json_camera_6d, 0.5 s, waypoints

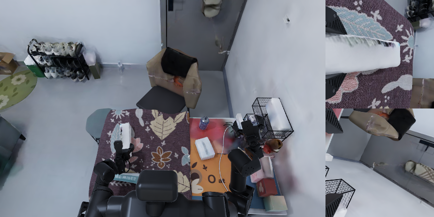R 480 54 1116, 13 -54 83, 89 -31 -34, 106. L -260 259 1346, -9 -21 97, 99 -12 7, 67. Camera 1321, -1 -55 -83
{"right": {"position": [0.480, 0.054, 1.116], "rotation": [-0.439, -0.782, -0.442, 0.889, -0.308, -0.339], "gripper": 0.106}, "left": {"position": [-0.260, 0.259, 1.346], "rotation": [-0.098, -0.971, -0.219, 0.991, -0.115, 0.067], "gripper": 0.067}}

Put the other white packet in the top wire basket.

{"right": {"position": [0.361, 0.098, 1.130], "rotation": [-0.668, -0.587, -0.458, 0.744, -0.502, -0.441], "gripper": 0.106}, "left": {"position": [-0.230, 0.230, 1.289], "rotation": [0.171, -0.934, -0.315, 0.970, 0.216, -0.114], "gripper": 0.044}}
